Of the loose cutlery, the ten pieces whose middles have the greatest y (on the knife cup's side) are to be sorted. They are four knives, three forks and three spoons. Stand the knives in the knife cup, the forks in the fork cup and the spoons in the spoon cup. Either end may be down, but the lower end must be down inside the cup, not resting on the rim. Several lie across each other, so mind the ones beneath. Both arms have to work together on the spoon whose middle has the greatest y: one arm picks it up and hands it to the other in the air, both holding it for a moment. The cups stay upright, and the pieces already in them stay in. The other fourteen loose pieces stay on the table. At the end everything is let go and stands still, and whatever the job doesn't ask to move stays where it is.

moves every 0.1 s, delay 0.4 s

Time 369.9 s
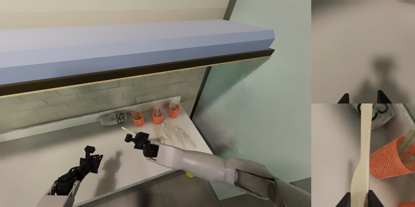C544 R467669345449552568533439572016e597630271 L417674312515564576598499482025e414632163 E500544

R501475529513490487500
R501476529513491487500
R500476529512491487500
R499478528511491486500
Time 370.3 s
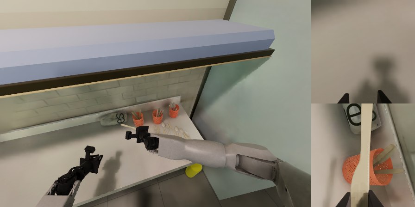C544 R468663353448551569511424564016e599618283 L417674312515564576598499482025e414632163 E500544

R497478526510491485500e492478517
R495477526510491485500e491483513
R496483524509492486500
R498491521507491484500
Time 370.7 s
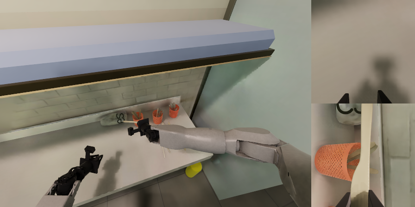C544 R471659362450551570491417554016e599606292 L417674312515564576598499482025e414632163 E500544

R497485525507491484500e488480513
R496480527507492484500e487485510
R496484525506492485500
R496492520504491483500
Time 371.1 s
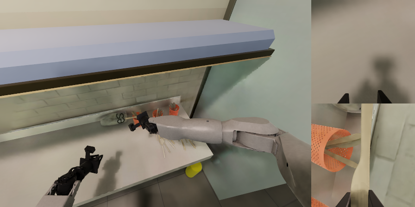C544 R472655372455555570463417541016e595597299 L417674312515564576598499482025e414632163 E500544

R496490521504492482500e482487509
R495485524504492483500e481492506
R494489520501491485500
R497500515499491482500
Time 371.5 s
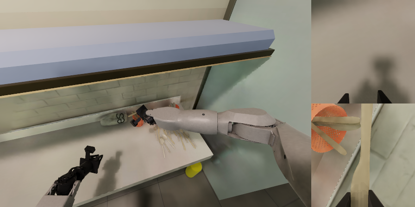C544 R473652382461561569440426531016e590589304 L417674312515564576598499482025e414632163 E500544

R497496518500491482500e477495504
R494489519500491485500e478501502
R493492510499494492500
R497503504497495491500
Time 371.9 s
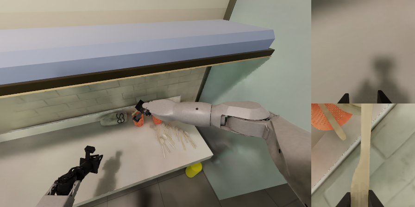C544 R474651391470569566421443522016e583584307 L417674312515564576598499482025e414632163 E500544

R497503505497494490500e485508498
R497497509499494491500e485511497
R493496505499495495500
R496505500498496494500
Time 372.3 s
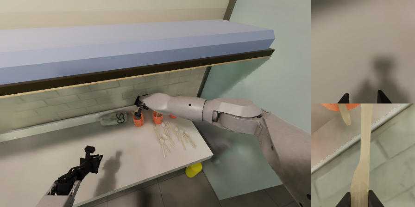C544 R474649398478574563410460515016e576582309 L417674312515564576598499482025e414632163 E500544

R497502502498496494500e489508497
R496498505498495495500e488509497
R495499504499496497500
R497504499499498498500
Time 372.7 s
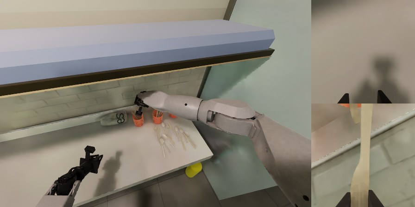C544 R474649401483578560405471511016e571584308 L417674312515564576598499482025e414632163 E500544

R496501497
R496500497
R497500498
R496500497
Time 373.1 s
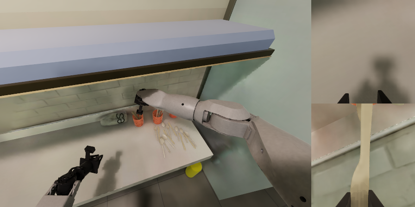C544 R474649403485581557403477508016e568585308 L417674312515564576598499482025e414632163 E500544

R497500497
R497500498
hold
hold
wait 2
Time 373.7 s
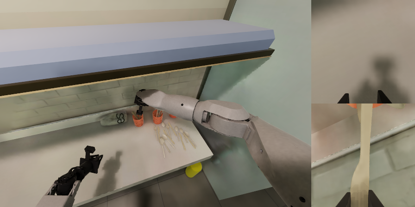C544 R474650403486581557403477508016e567586308 L417674312515564576598499482025e414632163 E500544

hold
R500507500
R500515498
R497527496
R498537494e491525489
R499528495e493523490
R498528493
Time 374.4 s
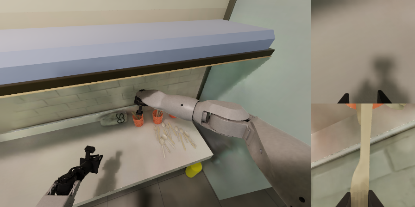C544 R473651403485581557403477507016e567587307 L417674312515564576598499482025e414632163 E500544

R498522497
R499513500
R499512499
R499512499e495512494
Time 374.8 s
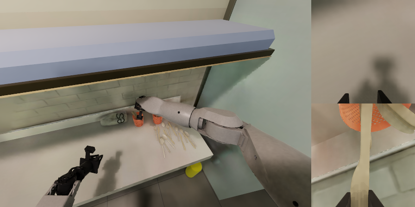C544 R473662401486581557403478507016e564593304 L417674312515564576598499482025e414632163 E500544

R499514498e495513493
R499516495
R499510497
R499507499
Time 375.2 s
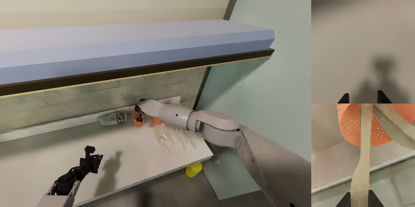C544 R472667401485581557403478507016e562596303 L417674312515564576598499482025e414632163 E500544

R500506501
R500507500
R500508499
R500505499500500500514
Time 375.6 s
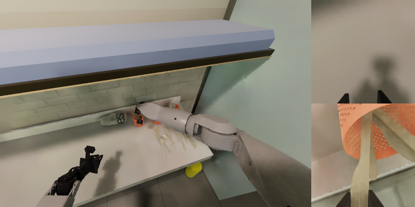C544 R472672399485581557403477507016e561600301 L417674312515564576598499482025e414632163 E500544

R500502500500500500514
R500500501500500500509
Re499504498
Re499504498
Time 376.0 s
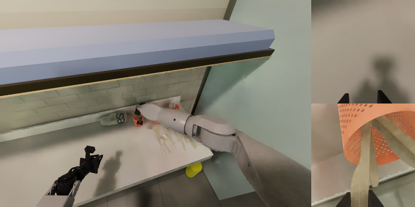C544 R472674399485581557403477507016e560600300 L417674312515564576598499482025e414632163 E500544

hold
hold
hold
hold
